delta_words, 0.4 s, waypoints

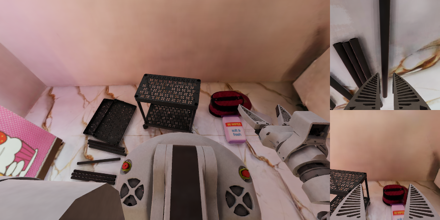R 315 412 279, 7 35 93, 100 -2 -7, 119. L -488 912 53, -38 92 11, -29 0 -96, 35. Base. Head 5 55. Camera 950, -5 82 57, 100 6 0

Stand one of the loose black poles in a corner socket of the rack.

R right 0 close 1 L left 6 down 16 away 4 tipaway 0 open 1 B500500500
